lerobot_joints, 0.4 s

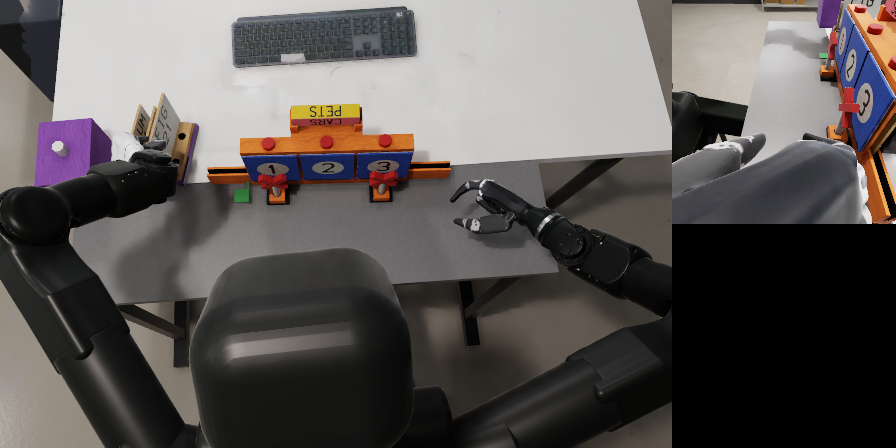R joints -68 -82 106 -12 57 -15 -10, 389 -238 167, -7 89 -45, 100 8 0, 32, tips -22 89 167, -23 141 175, -27 102 120, -46 104 116, -64 103 111. L joints -100 45 -126 2 -136 11 70, 551 322 154, 61 -26 -75, 24 96 -14, 4, tips -5 99 162, -4 129 171, 7 100 122, 26 105 118, 44 108 116. Camera 55 -34 1146, 31 1 -95, -2 -100 -2
{"right_j1.pos": -68.3, "right_j2.pos": -82.2, "right_j3.pos": 105.7, "right_j4.pos": -12.4, "right_j5.pos": 56.8, "right_j6.pos": -14.7, "right_j7.pos": -10.0, "right_grip.pos": 34, "right_thumb_x.pos": -21.9, "right_thumb_y.pos": 89.1, "right_thumb_z.pos": 167.5, "right_index_x.pos": -23.1, "right_index_y.pos": 140.6, "right_index_z.pos": 175.1, "right_middle_x.pos": -26.9, "right_middle_y.pos": 101.7, "right_middle_z.pos": 120.2, "right_ring_x.pos": -45.6, "right_ring_y.pos": 103.9, "right_ring_z.pos": 115.9, "right_little_x.pos": -63.9, "right_little_y.pos": 102.6, "right_little_z.pos": 111.2, "left_j1.pos": -99.5, "left_j2.pos": 44.6, "left_j3.pos": -126.1, "left_j4.pos": 2.1, "left_j5.pos": -135.8, "left_j6.pos": 11.1, "left_j7.pos": 69.9, "left_grip.pos": 4, "left_thumb_x.pos": -5.1, "left_thumb_y.pos": 98.6, "left_thumb_z.pos": 161.9, "left_index_x.pos": -4.1, "left_index_y.pos": 128.6, "left_index_z.pos": 170.8, "left_middle_x.pos": 6.6, "left_middle_y.pos": 99.6, "left_middle_z.pos": 121.9, "left_ring_x.pos": 25.7, "left_ring_y.pos": 105.2, "left_ring_z.pos": 117.9, "left_little_x.pos": 44.3, "left_little_y.pos": 108.3, "left_little_z.pos": 115.5}

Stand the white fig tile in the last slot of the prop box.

{"right_j1.pos": -68.8, "right_j2.pos": -82.3, "right_j3.pos": 105.6, "right_j4.pos": -12.9, "right_j5.pos": 57.1, "right_j6.pos": -13.9, "right_j7.pos": -10.0, "right_grip.pos": 41, "right_thumb_x.pos": -21.9, "right_thumb_y.pos": 89.9, "right_thumb_z.pos": 167.3, "right_index_x.pos": -23.0, "right_index_y.pos": 139.7, "right_index_z.pos": 174.9, "right_middle_x.pos": -26.9, "right_middle_y.pos": 101.6, "right_middle_z.pos": 120.2, "right_ring_x.pos": -45.5, "right_ring_y.pos": 103.9, "right_ring_z.pos": 115.8, "right_little_x.pos": -63.9, "right_little_y.pos": 102.6, "right_little_z.pos": 111.1, "left_j1.pos": -100.6, "left_j2.pos": 43.5, "left_j3.pos": -130.9, "left_j4.pos": 2.0, "left_j5.pos": -136.4, "left_j6.pos": 7.9, "left_j7.pos": 67.3, "left_grip.pos": 0, "left_thumb_x.pos": -5.1, "left_thumb_y.pos": 98.6, "left_thumb_z.pos": 161.9, "left_index_x.pos": -4.1, "left_index_y.pos": 128.6, "left_index_z.pos": 170.7, "left_middle_x.pos": 6.6, "left_middle_y.pos": 99.6, "left_middle_z.pos": 121.8, "left_ring_x.pos": 25.7, "left_ring_y.pos": 105.2, "left_ring_z.pos": 117.9, "left_little_x.pos": 44.3, "left_little_y.pos": 108.3, "left_little_z.pos": 115.5}
